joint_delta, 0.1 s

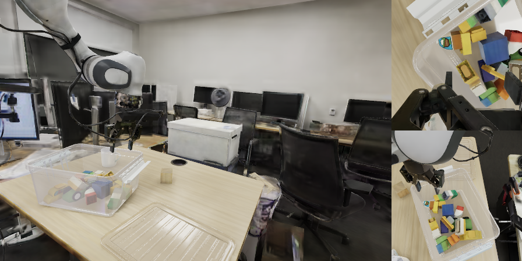R joints -11 8 12 -129 9 134 -87, 517 38 175, -6 14 -99, -99 12 8, 65. Camera 123 -577 433, 80 56 -24, 59 -81 7

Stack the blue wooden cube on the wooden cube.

R526481514380423631472501
